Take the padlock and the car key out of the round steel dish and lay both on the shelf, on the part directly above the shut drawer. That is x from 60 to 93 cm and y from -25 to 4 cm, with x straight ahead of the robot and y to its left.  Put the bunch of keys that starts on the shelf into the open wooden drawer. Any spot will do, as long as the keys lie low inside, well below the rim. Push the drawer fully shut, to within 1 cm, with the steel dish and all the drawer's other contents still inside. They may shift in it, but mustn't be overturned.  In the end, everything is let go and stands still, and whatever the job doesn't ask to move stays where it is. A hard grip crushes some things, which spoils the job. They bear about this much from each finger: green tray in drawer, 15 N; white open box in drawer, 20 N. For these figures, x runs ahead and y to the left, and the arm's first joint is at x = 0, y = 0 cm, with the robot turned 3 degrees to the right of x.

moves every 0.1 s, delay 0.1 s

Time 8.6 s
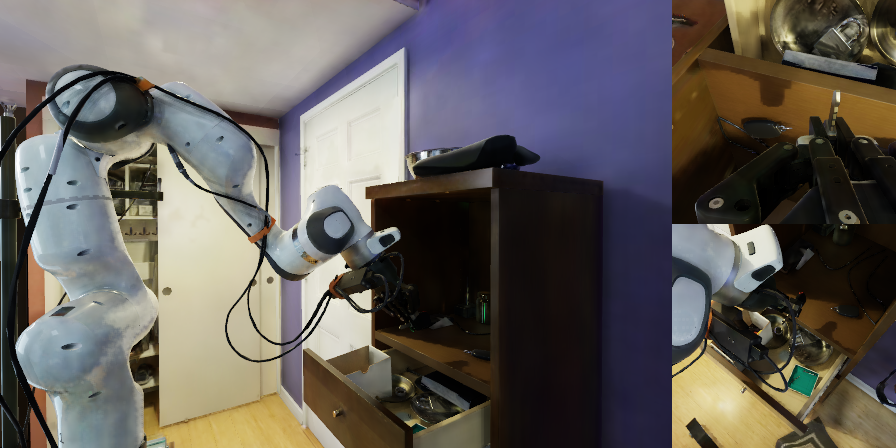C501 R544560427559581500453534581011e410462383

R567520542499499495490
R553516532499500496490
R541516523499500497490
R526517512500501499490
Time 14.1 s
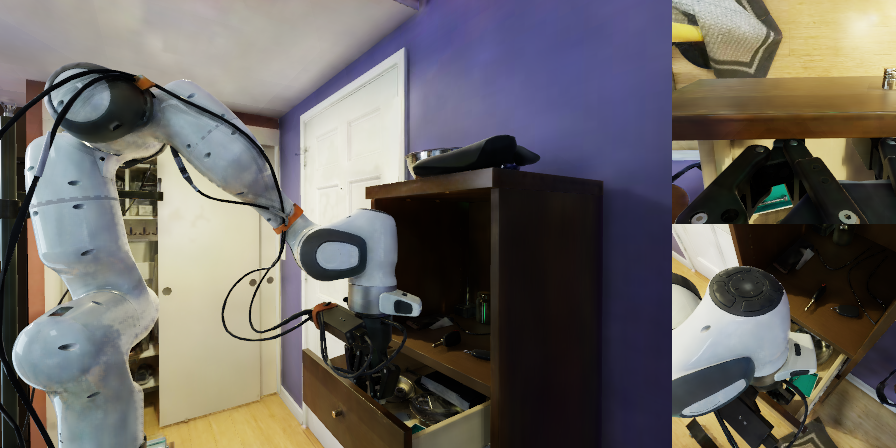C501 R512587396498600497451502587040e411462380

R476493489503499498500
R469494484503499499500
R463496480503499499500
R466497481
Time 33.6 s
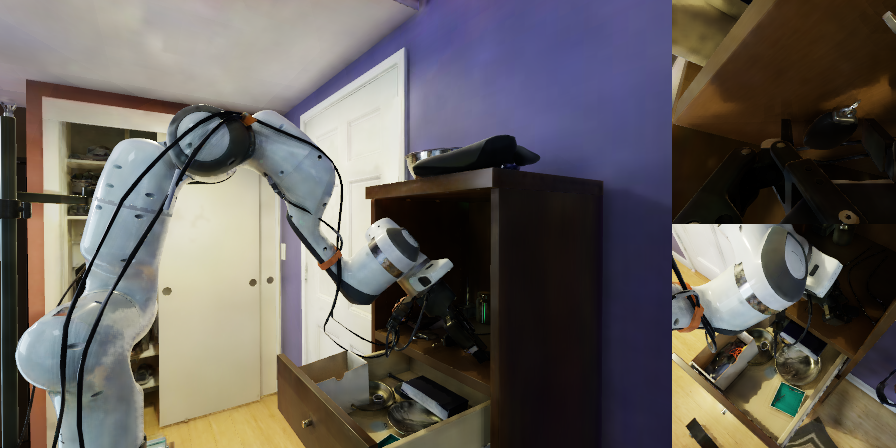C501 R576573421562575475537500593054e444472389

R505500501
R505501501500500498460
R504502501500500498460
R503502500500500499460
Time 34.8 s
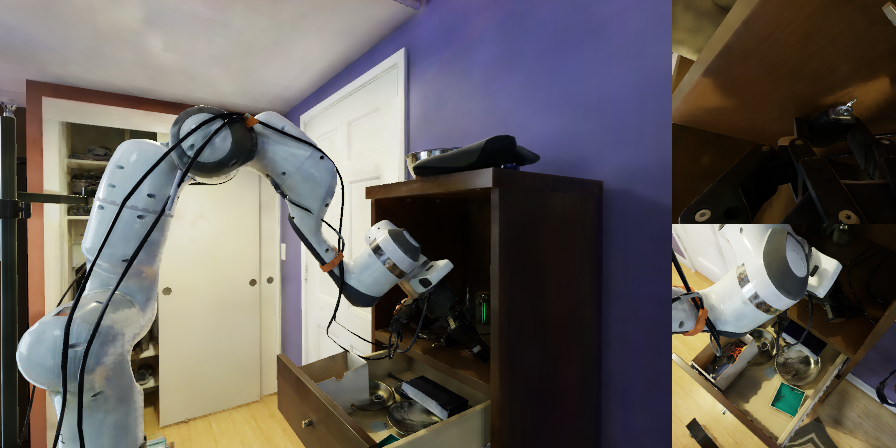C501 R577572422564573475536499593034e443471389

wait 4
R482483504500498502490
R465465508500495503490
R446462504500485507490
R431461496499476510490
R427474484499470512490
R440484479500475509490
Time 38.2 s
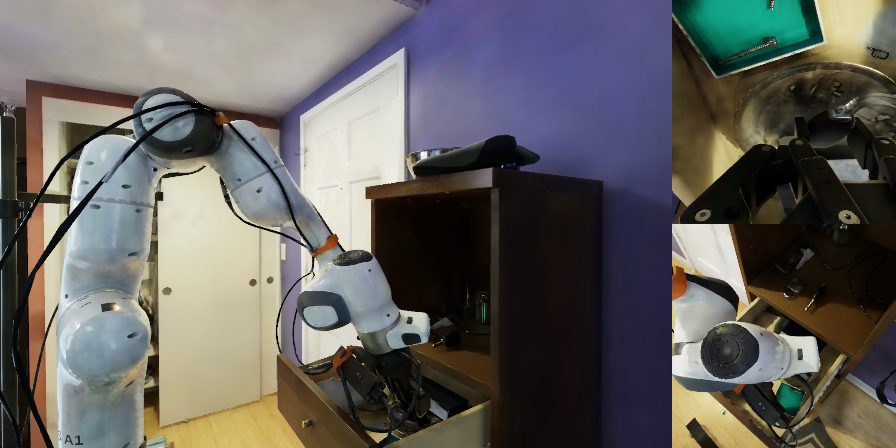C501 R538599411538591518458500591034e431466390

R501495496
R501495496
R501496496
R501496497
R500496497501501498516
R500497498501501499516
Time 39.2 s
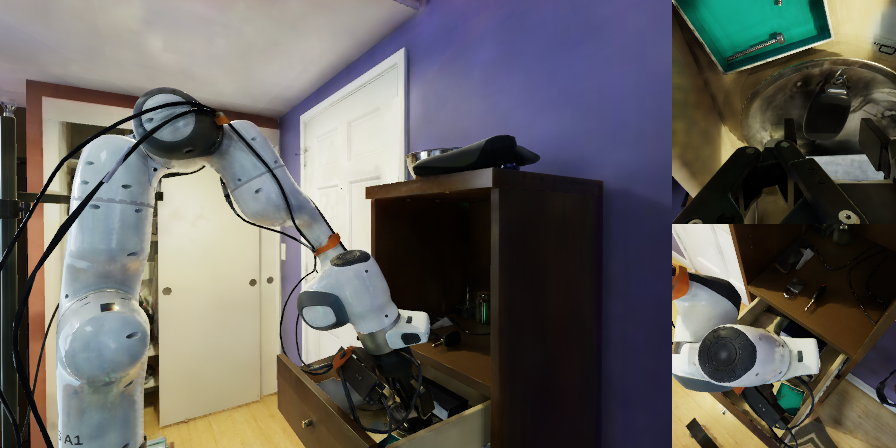C501 R538598410540590518459500591050e431466390

R498499501
R498500501
R497501501
R497501500
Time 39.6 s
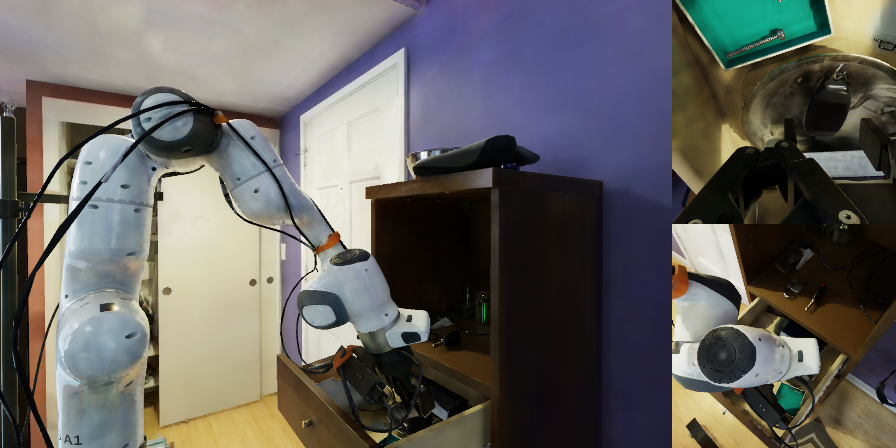C501 R538597410540590518459500591050e431466390

R497501500
R498501500
R498501500
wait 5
R494486496
R491482495
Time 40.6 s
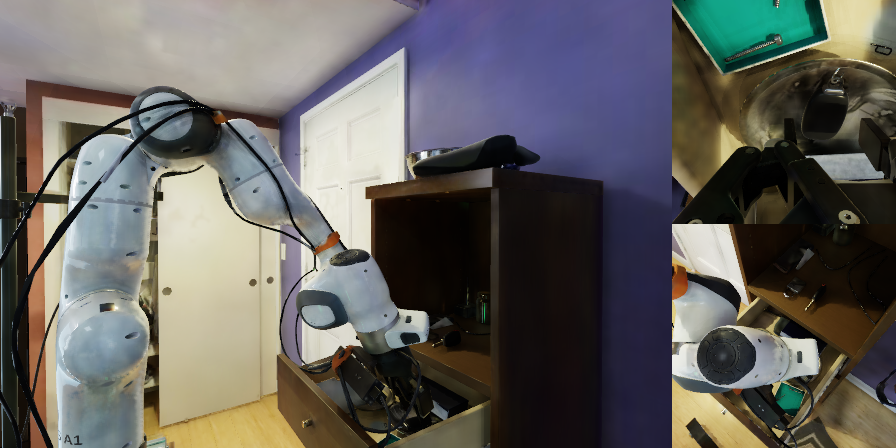C501 R538597410540590518459500591050e430466389

R484469493500500501500
R482471495
R474465492500500502500
R467461488499499504500
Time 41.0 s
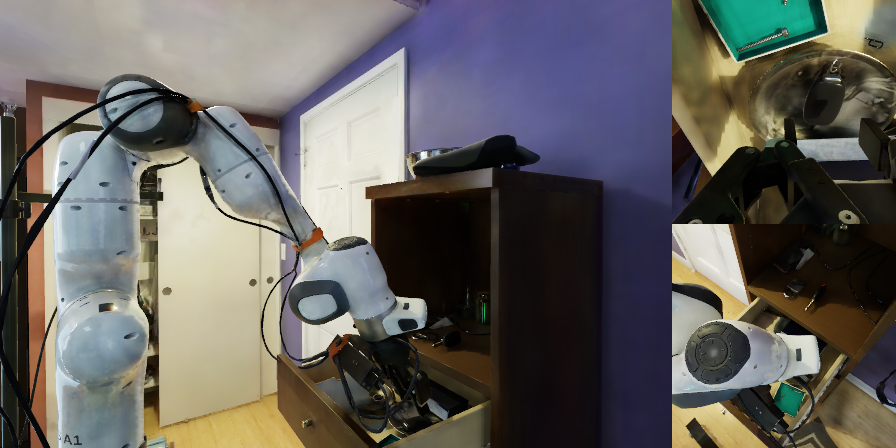C501 R536590408539590518458500591050e423464382

R459458482497499506500
R454455479496498507500
R446455475495497509500
R440457472494496511500
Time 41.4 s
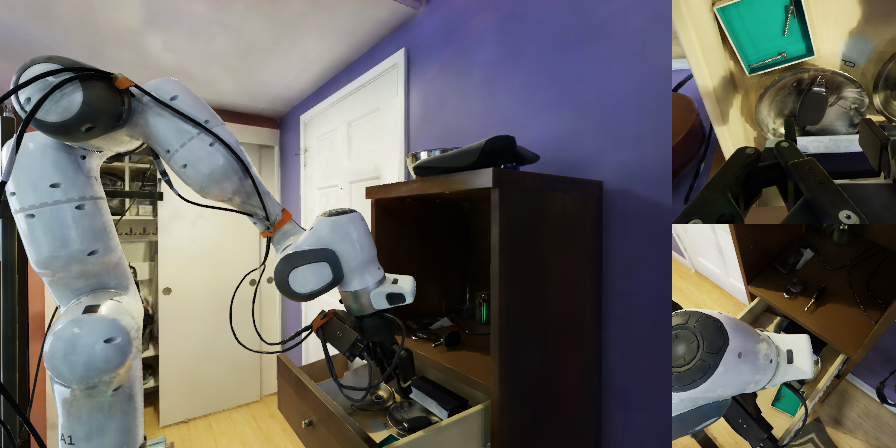C501 R525579403532593517455499589050e406462372

R432459466493496512500
R426462462492497512500
R423475458492499509500
R423488455492500507500
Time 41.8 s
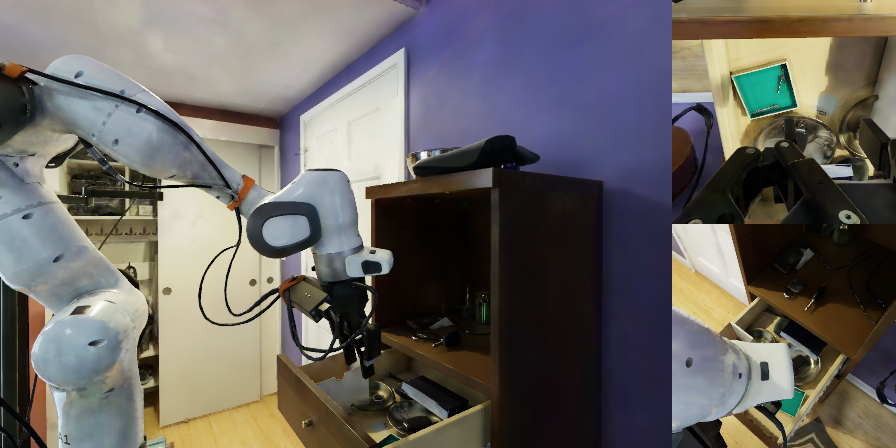C501 R506567394517598514450497586050e383467365

R428508456493501504500
R433522459494502503500
R452543470495502501500
R470558480496501499500
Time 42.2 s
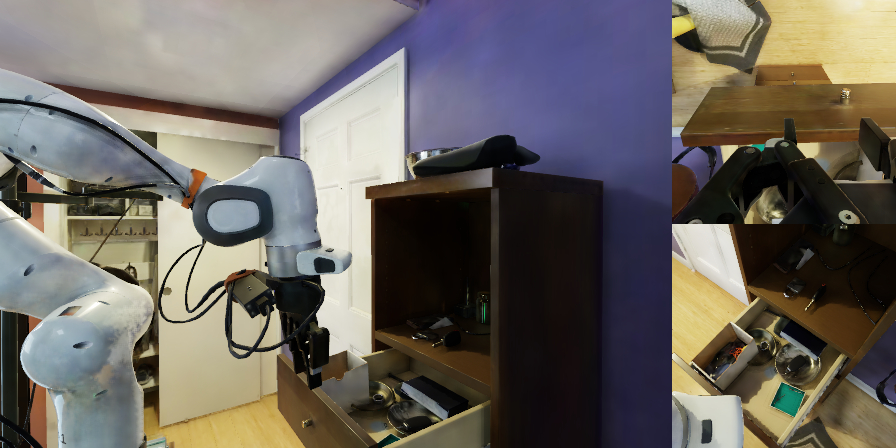C501 R484568382510599509451497587050e363476362

R498566495498500498500
R521568506499500497500
R536548512
R543529515
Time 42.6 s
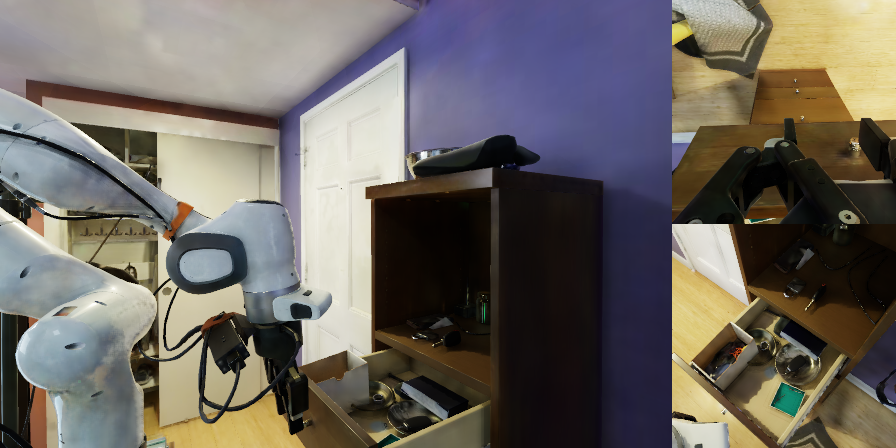C501 R480584382513599509451498587050e362477363

R549509518497500501500
R554495521499501500500
R560494526501502497500e571476504
R565497530502503495500
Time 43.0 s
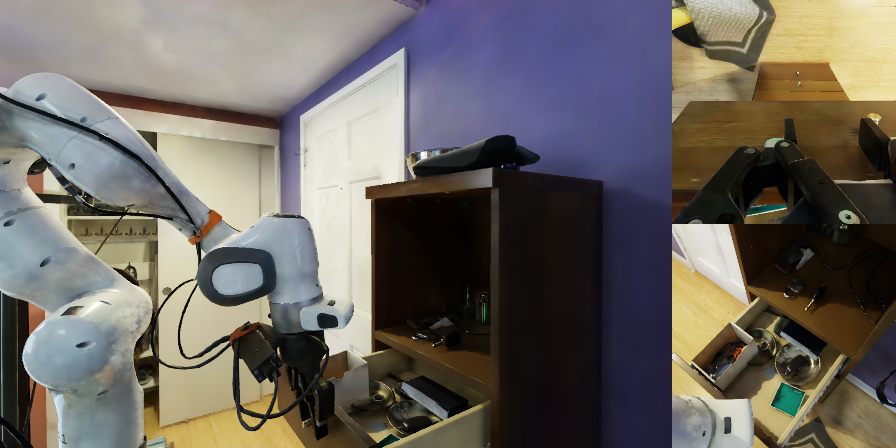C501 R490587386513599509449499586050e379468364

R575499537503503492500
R583501541504502491500
R584503541504502491500
R583505539503501492500
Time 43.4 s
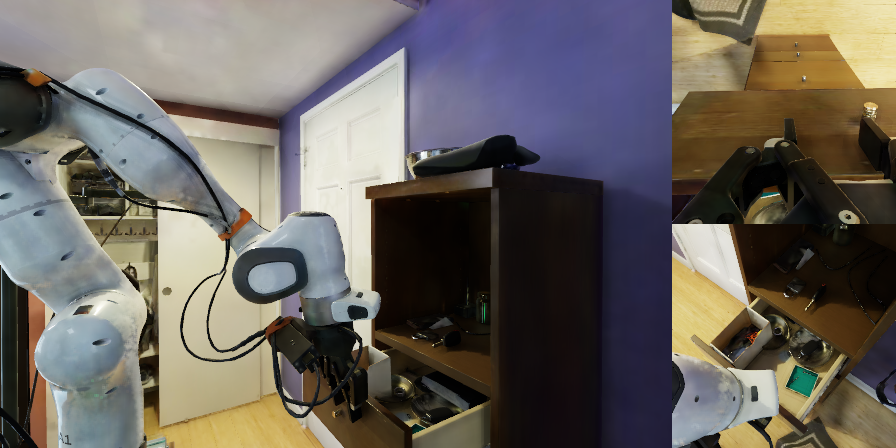C501 R508585397521597514450498587050e396464367

R581506537502501492500
R580506536501501492500
R578506534501501491500
R576505533501501491500
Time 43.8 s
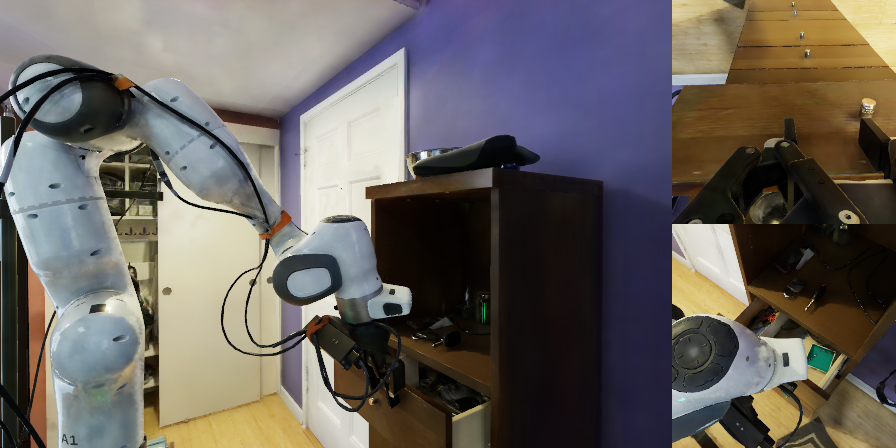C501 R523586406526595519450496587050e411462373

R567505528500501492500
R558505523499501493500
R545505515497501495500
R534504509497501496500
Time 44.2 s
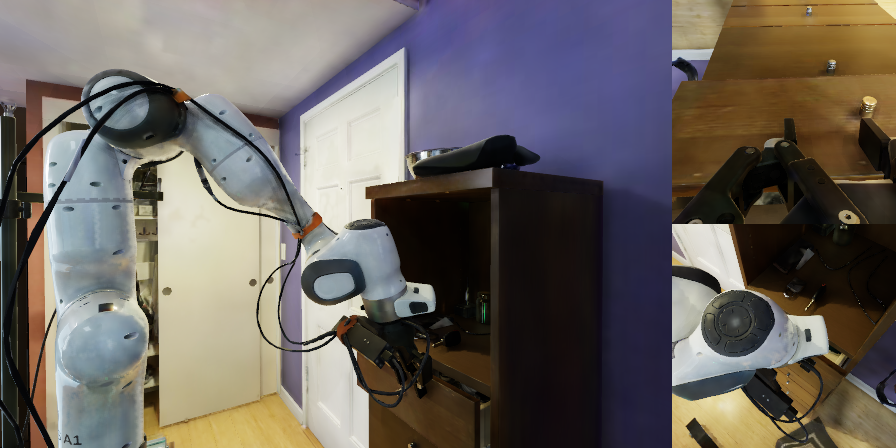C501 R537586414530593522450496587050e423463381

R526504506497501497500
R523504506497501498500
R519504505497501499500
R516504504497501499500
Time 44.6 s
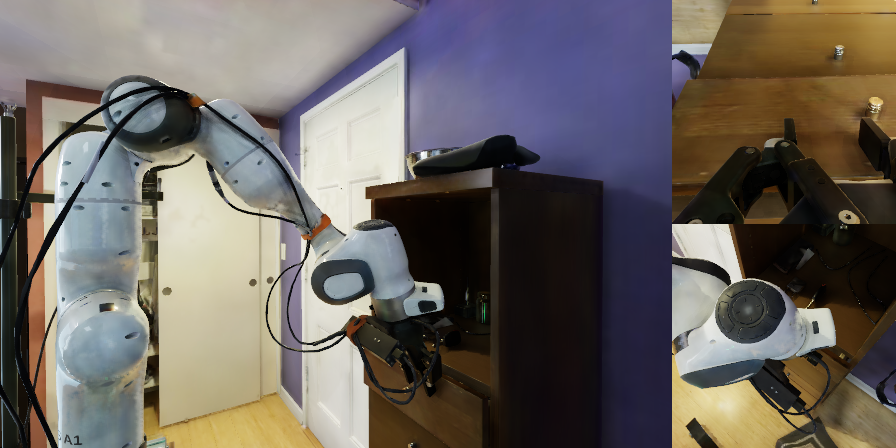C501 R541586415531593521450497587050e426464384

R514504503
R513504503
R512504503
R512504503
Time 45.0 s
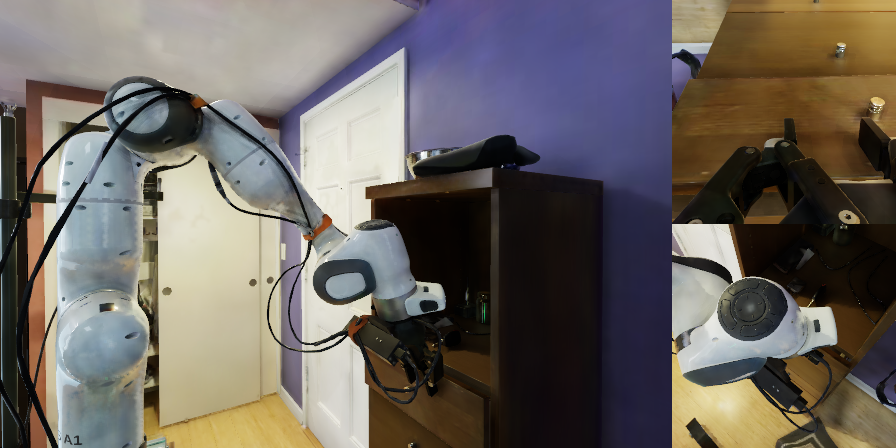C501 R542586415531593520450498587050e427465385

R512504503
R509504502
R506503500
R503501499
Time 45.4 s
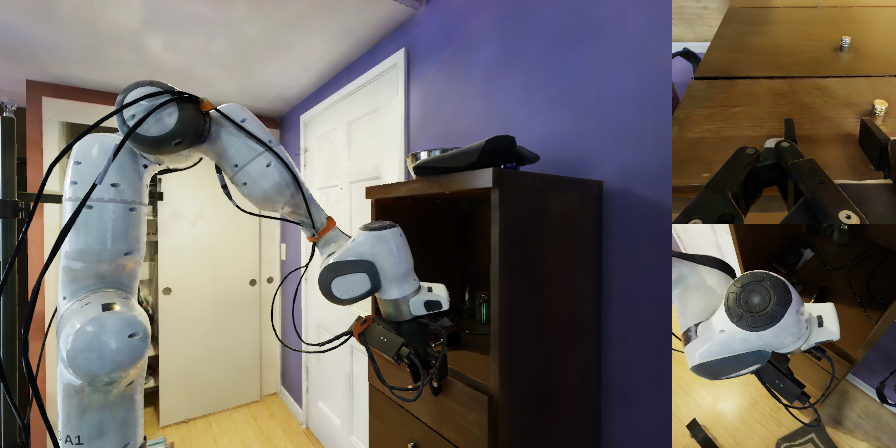C501 R545587416532593519450499587050e429465387

R500499498
R500498499
R500497500
R500497500
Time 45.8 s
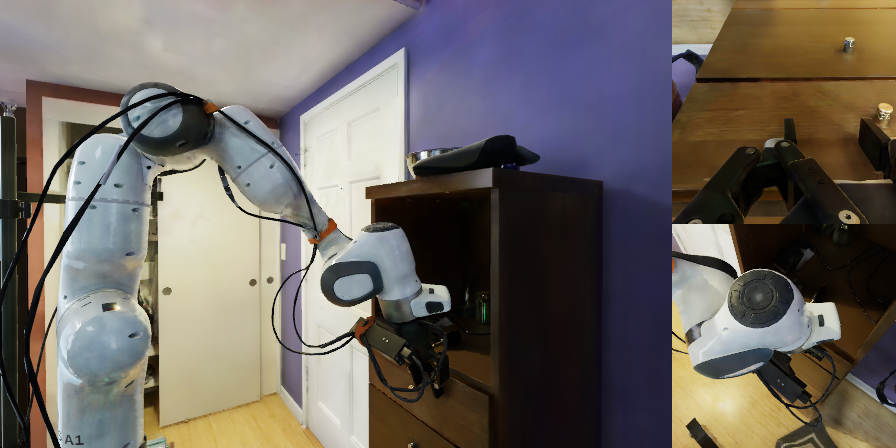C501 R545588416531593518451500587050e429466387

R500497500
R500497500
R500497500
R500497500
R500497500
R488486493501500499508
R477474487501500499508
R467466483501500499520
R456464482502500501514
R449466481503499502511
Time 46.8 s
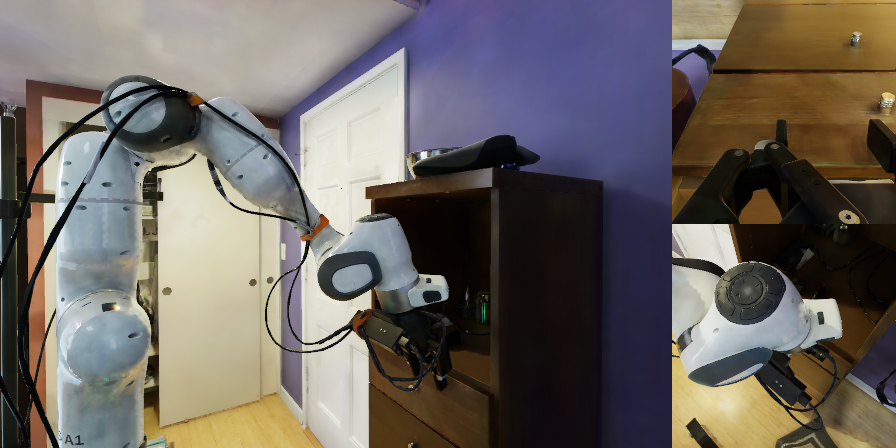C501 R544581413535592516452503588065e424464383

R446468479503499503500
R449474482502498504514
R453479485501498504514
R460486489501498504512
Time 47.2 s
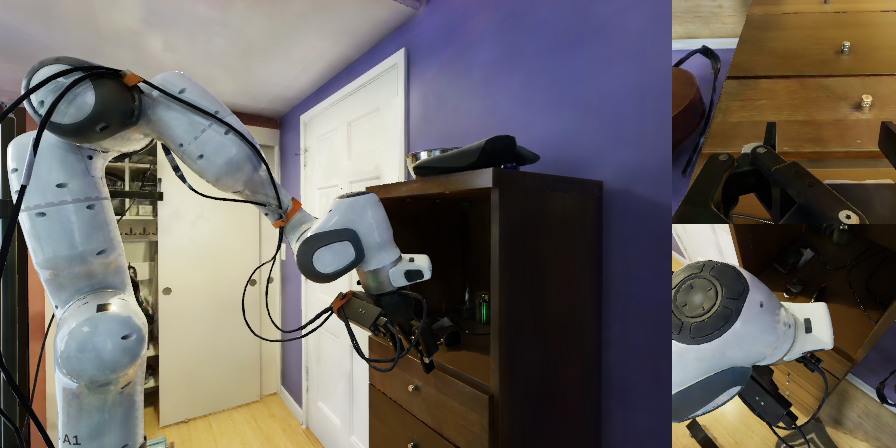C501 R535570408536592518453501588083e410462371

R467492491500498504500
R474499494499498504500
R479504496499498504500
R482506497499498504500
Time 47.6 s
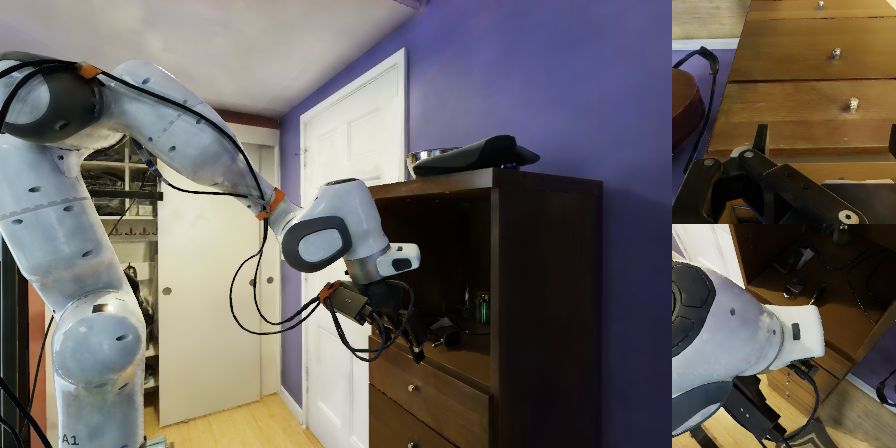C501 R531567406536591519452501588086e404463367

R484507497499499504500
R485506497499499504500
R485506497499499504500
R487504497499499503500
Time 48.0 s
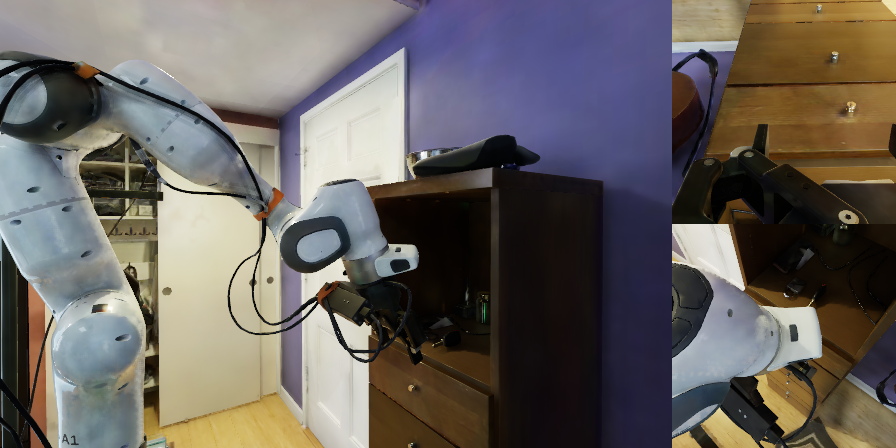C501 R529567406535592519452500588086e403463367

R491502498
R494500499
R497499499
hold
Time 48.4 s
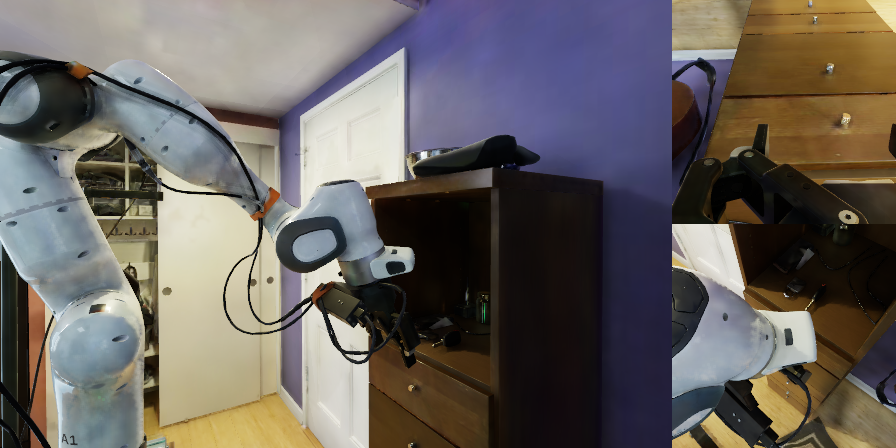C501 R526568406533593518452500588086e401463366

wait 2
R502501500
R502501500
R502501500
R502501500
R502501500
R502501500
R502501500
R502501500
R502501500
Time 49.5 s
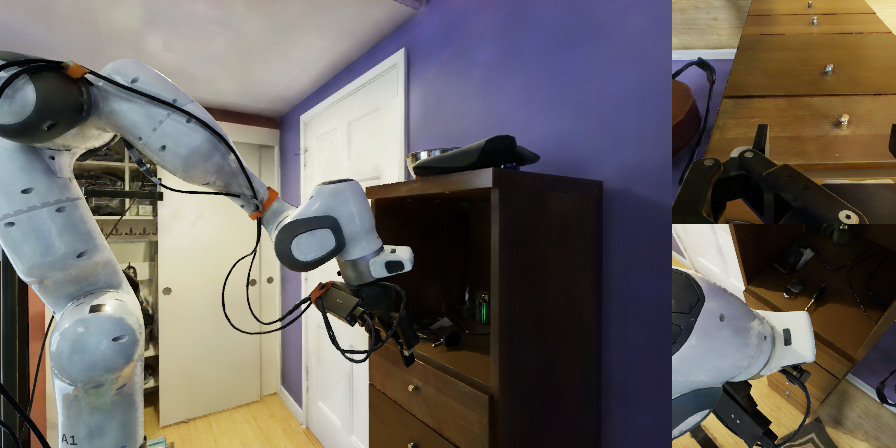C501 R526568406533593518451500587086e401463366

R502501500
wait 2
R502500500
R502499500
R502499500
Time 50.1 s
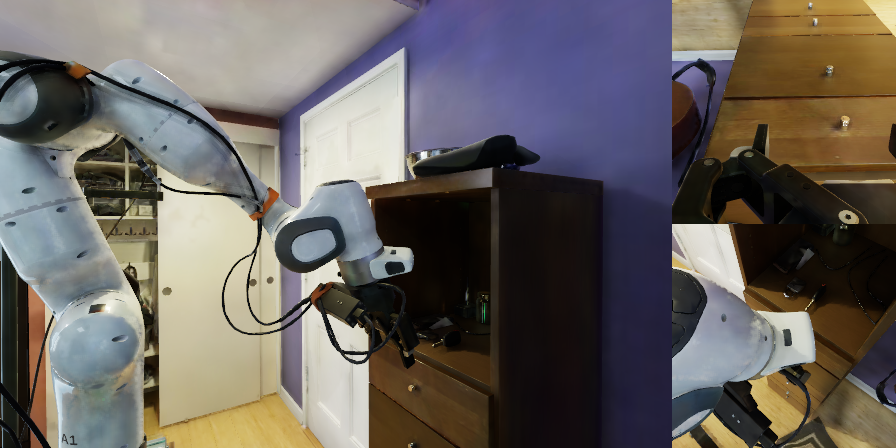C501 R526568405532593518451500587086e401463366

R502499500
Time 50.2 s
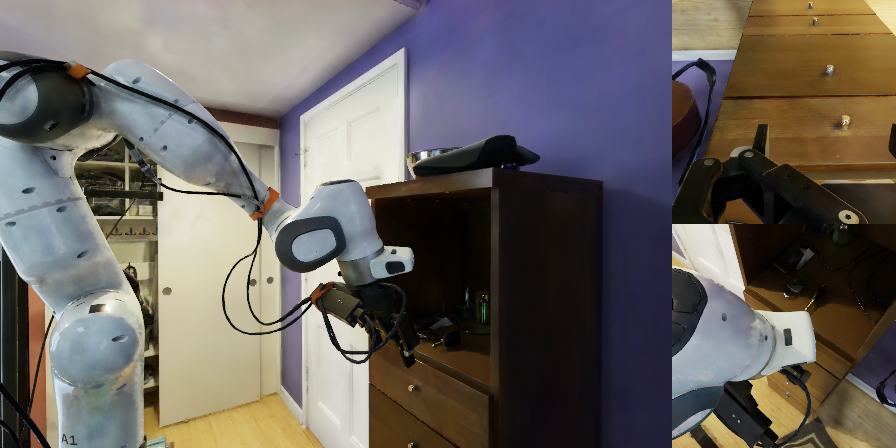C501 R526568405533593518451500587086e401463366

done
